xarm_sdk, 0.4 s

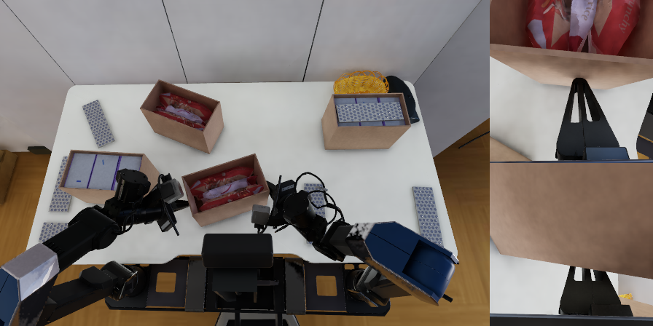R 247 -58 82, 71 54 -44, 56 -7 82, 0. L 186 153 95, 31 -65 -69, -90 -44 1, 0. Camera -12 -16 861, 38 2 -92, 2 -100 -2
right.set_servo_cartesian([247.0, -58.3, 82.4, 118.4, -20.7, 116.4])
right.set_gripper_position(0)
left.set_servo_cartesian([185.6, 152.9, 95.3, 178.9, -46.1, -63.0])
left.set_gripper_position(0)

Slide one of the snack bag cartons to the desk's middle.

right.set_servo_cartesian([220.4, -81.4, 96.4, 120.1, -25.0, 107.4])
left.set_servo_cartesian([214.7, 126.3, 99.3, 179.0, -46.8, -75.2])
